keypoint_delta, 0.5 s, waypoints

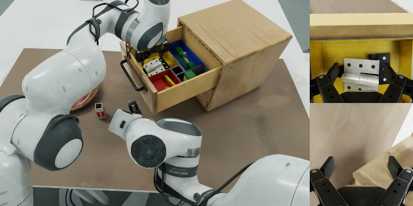R -63 647 384, -15 73 66, -32 -67 67, 88. L -17 646 679, -8 97 24, 90 -4 44, 88. Camera 862, 0 82 57, 100 0 0

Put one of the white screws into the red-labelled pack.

R499516517515499500491506493 L503458489504500502496500498
